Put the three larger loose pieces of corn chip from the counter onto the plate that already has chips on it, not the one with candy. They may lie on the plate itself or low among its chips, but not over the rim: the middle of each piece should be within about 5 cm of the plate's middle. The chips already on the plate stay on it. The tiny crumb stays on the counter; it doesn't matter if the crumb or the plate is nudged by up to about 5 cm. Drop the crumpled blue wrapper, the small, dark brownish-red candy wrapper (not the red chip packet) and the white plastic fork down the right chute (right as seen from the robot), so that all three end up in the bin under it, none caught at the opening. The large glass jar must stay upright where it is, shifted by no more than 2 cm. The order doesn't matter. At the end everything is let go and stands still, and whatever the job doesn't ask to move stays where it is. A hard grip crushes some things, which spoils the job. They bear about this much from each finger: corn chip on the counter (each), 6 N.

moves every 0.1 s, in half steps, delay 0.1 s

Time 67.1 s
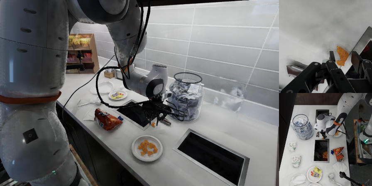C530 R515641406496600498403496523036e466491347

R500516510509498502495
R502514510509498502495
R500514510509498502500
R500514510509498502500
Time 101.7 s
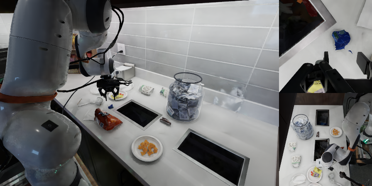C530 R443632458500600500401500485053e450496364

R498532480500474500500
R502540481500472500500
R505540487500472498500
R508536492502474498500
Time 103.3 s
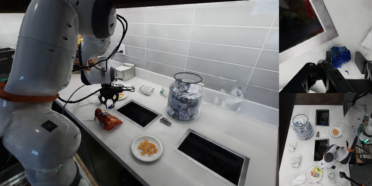C530 R442643453499600499407498464047e453499367

R506510509
R506510509
R506508509
R507508511
R504508509
R502506508
R500504508
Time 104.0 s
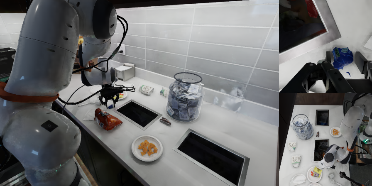C530 R443644453500600499407500463048e453500367

R499504506
R500504502
R500504500
hold
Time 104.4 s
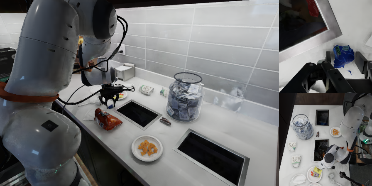C530 R443644454501600500407501463048e453500368

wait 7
R500502500
R500500500
R500500500500500500460
R500500500500500500460
R502500498500500500460
R500500500500500500466
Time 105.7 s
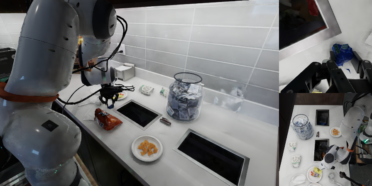C530 R442643454501600500407501463033e452500368

R500500500500500500469
R500500500500500500469
R500500500500500500469
R500498500
R500496500
R500492500
R500488500
R500480500
R500472500
R500460500
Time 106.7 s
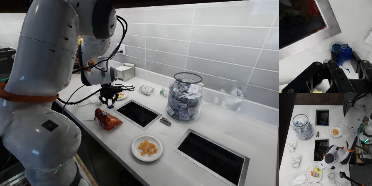C530 R442643455501600500407501463031e452500368

R499450496
R498452492
R499456488
R499462486
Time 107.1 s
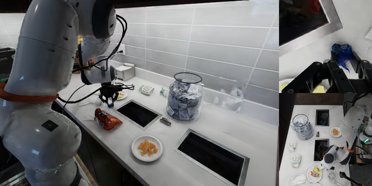C530 R442641456501600501407502463031e452500368

R498466484
R498468484
R498468484
R498470484
